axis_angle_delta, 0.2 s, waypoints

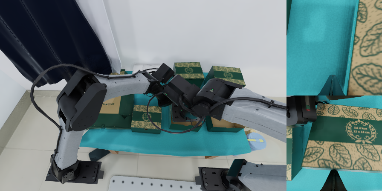R 211 -124 140, 33 -1 -94, 5 -100 3, 0. L 325 -105 45, 9 -56 -82, -99 -12 -2, 0. Camera -22 6 623, 55 5 -83, 5 -100 -3

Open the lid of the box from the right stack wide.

right position: -0.9 0.5 1.4; rotation: 0.94 -0.32 0.09 1.4
left position: 1.6 -0.2 1.9; rotation: -0.36 -0.80 0.48 1.1
